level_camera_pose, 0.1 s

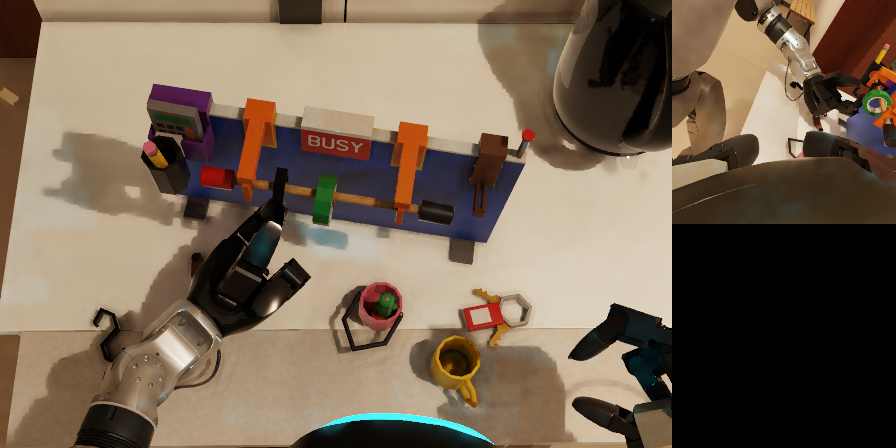R 217 683 163, -95 32 2, -13 -44 89, 32, tips -30 63 127, -27 102 122, -56 44 54. L -39 720 317, 54 -76 35, 23 54 81, 22, tips 7 71 130, 3 100 133, 43 41 59. Camera 871, 2 92 40, 100 -2 0
R554671291405532502487456589032t500500500i500500500m500500500 L490680329554424535523554581022t500500500i500500500m500500500

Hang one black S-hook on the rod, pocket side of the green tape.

R554671291405533503487456589030i500499500 L491681328555424534524554581008
